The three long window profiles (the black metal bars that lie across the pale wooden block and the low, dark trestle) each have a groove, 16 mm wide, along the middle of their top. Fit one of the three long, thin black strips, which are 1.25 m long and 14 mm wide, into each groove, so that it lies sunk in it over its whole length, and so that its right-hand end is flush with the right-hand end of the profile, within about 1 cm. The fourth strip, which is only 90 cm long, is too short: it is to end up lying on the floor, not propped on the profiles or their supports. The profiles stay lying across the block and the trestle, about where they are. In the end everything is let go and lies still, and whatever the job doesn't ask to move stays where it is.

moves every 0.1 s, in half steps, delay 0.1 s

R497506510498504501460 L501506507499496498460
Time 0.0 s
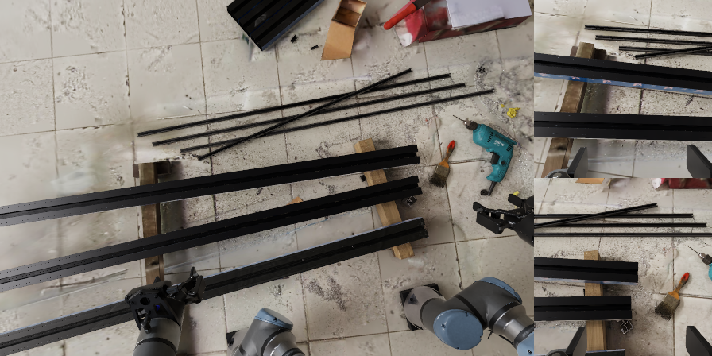C585 R636694256490588546598501520087 L443697212491588546597497524087

R498514520498506501460 L502514516499492498460
R495520529497510502460 L503520523498488497460
R496524534497510502490 L504524528498486497490
R496526536496512501460 L505526529496486495460
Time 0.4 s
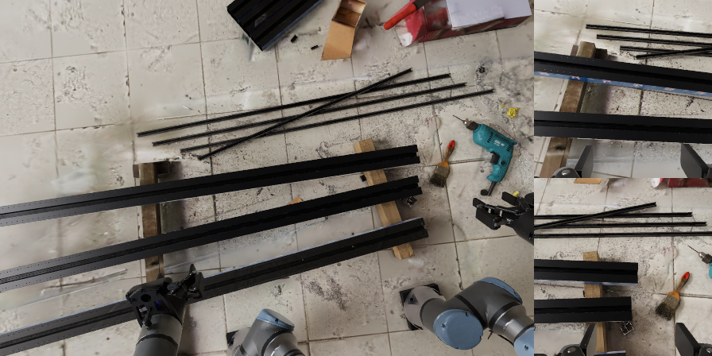C585 R635696258490588546598502517058 L444698214490589545596496528066

R495528539496512501469 L506528531496484495461
R495528539494514502479 L506528531498484494475
R495528542494514502480 L505528532498484494479
R495528542495514504493 L505528532499484496483
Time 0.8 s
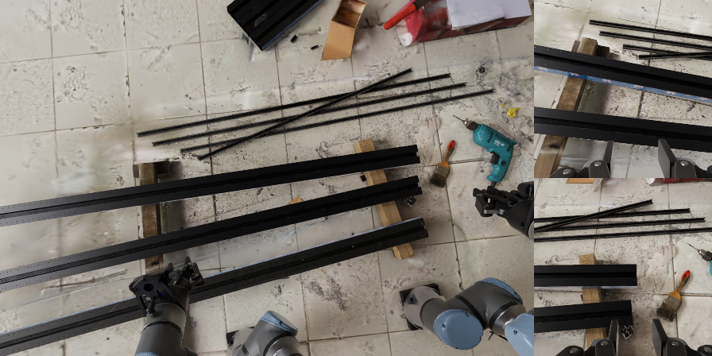C585 R635699262492589544599502513031 L444701217489589544594495533038

R494528541497514502500 L505530532498484497494
R494526541497514502500 L505530532496484495500
R495526539497512502500 L505528532496484495500
R495528539497512502500 L505528532496484495500
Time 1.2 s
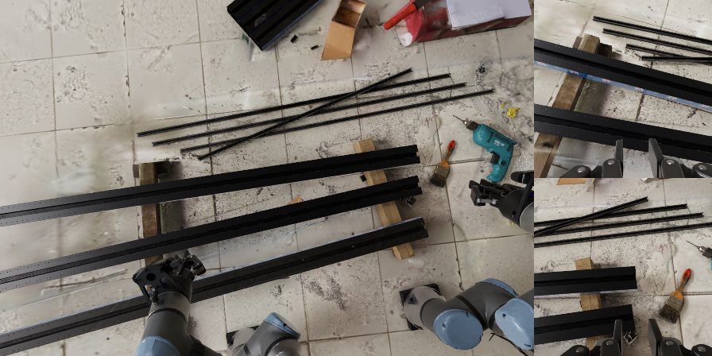C585 R634703267494590543600504507027 L445705221488590542591493540026

R495528539495512504500 L505528532496484495500
R494526541495514504500 L505528532496484495500
R495526542495514504500 L505530532498482497500
R495526542497514502500 L505530532499482496500
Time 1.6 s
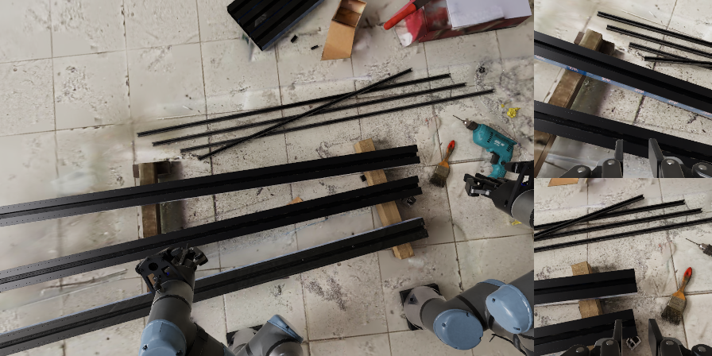C585 R633706272495591541600505501027 L445708225487591540588492546026

R495526542497514502500 L507530532499482496500
R495526542496514501500 L507530532498484494500
R494526541496514501500 L506528531496484495500
R494526541496514501500 L506528531496484495500
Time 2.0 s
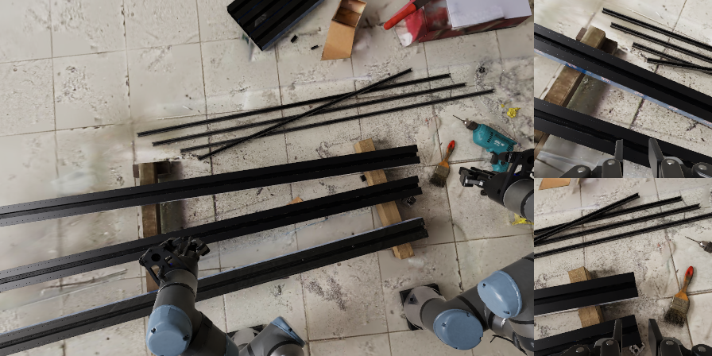C585 R633709276496591540600506496027 L446711229486591539585491552026

R494526541497512502500 L505528532496484495500
R495526542495512504500 L505526532498484497500
R495526542495512504500 L503524533498484497500
R495526542495514504500 L503524533499484496500
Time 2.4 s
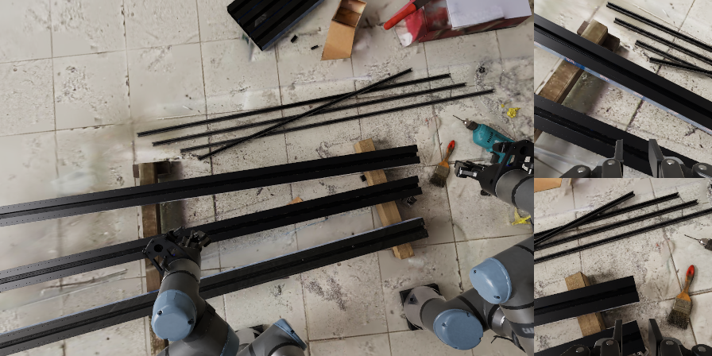C585 R632713281498592539599506491027 L447715232486592536581490557026

R495526542495514504500 L504524535499484496500
R495526542497514502500 L506526533498484494500
R494526541497514502500 L505526532498484497500
R494526541497514502500 L505526532496484495500
